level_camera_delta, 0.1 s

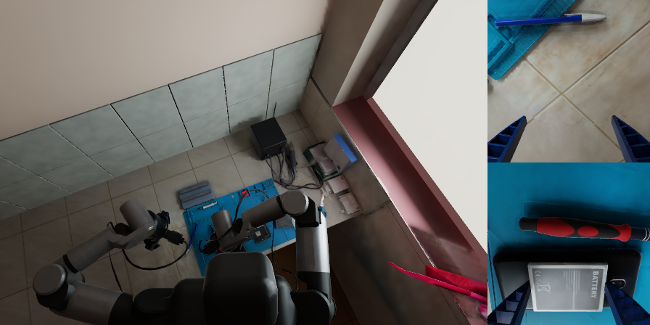R -60 1228 160, 0 100 0, -48 0 88, 73. L -340 1153 181, 0 100 0, -33 0 -94, 87. Camera 1254, -1 92 39, 100 1 0

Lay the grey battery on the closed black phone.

R500503500500500500459 L500500500500500500499
